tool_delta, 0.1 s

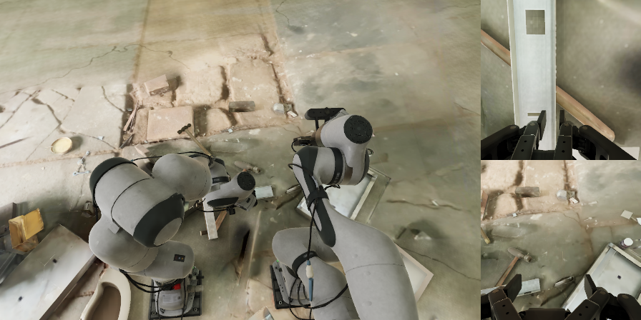R 258 759 549, -4 86 52, 100 2 4, 89. L -74 1098 447, -26 95 15, 21 21 -95, 23. Camera 1173, 0 85 53, 100 0 0

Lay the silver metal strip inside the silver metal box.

L501501500501501500477
